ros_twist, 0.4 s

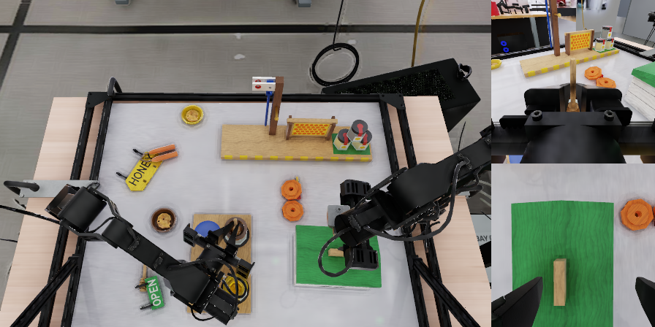R -103 -208 201, 2 26 -97, 100 -5 0, 67. L -66 27 115, 84 -50 -23, -51 -86 1, 7. Camera -314 8 1000, 43 -1 -90, 0 -100 1

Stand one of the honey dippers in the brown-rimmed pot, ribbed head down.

right_twist: {linear: {x: 0.000, y: 0.000, z: 0.000}, angular: {x: 0.00, y: 0.00, z: 0.00}}
right_gripper: {position: 0.068}
left_twist: {linear: {x: 0.001, y: 0.001, z: -0.025}, angular: {x: 0.01, y: 0.00, z: 0.00}}
left_gripper: {position: 0.000}
